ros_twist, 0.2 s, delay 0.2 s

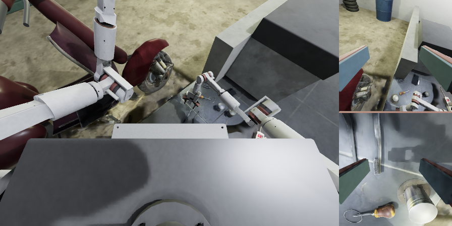R 541 -165 58, -8 6 -100, 54 84 1, 77. L 721 -57 766, 70 -57 -44, -55 -82 18, 78. Base. Camera 117 1 947, 37 0 -93, 0 -100 0

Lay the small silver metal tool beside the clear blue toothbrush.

right_twist: {linear: {x: 0.073, y: -0.164, z: 0.040}, angular: {x: 0.07, y: 0.03, z: -1.23}}
right_gripper: {position: 0.078}
left_twist: {linear: {x: 0.000, y: 0.000, z: 0.000}, angular: {x: 0.00, y: 0.00, z: 0.00}}
left_gripper: {position: 0.078}
cmd_vel: {linear: {x: 0.000, y: 0.000}, angular: {z: 0.00}}
